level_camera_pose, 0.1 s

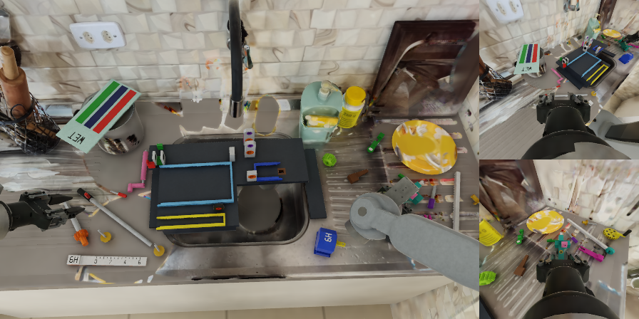R 436 929 388, 56 72 42, 58 1 -81, 33. L -377 794 320, 38 79 48, 79 -1 -62, 42. Camera 952, 0 88 48, 100 0 0
R609732347556572542558501419033 L406699330538579548579499438042

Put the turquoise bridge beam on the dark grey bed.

R609732347556572542558501419028 L406699330538579548579499439044
